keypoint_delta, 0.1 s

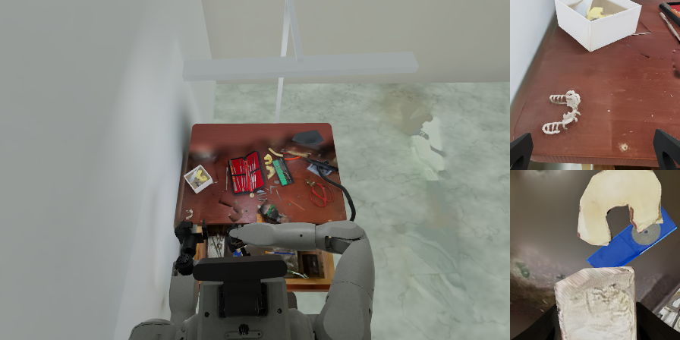R -86 1313 304, 1 100 5, -90 3 -43, 54. L -284 1182 367, -2 38 93, 100 -2 3, 89. Camera 1210, -1 88 47, 100 1 0

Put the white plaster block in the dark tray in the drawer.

R496535504461501479536498514 L501498501500500499500500499
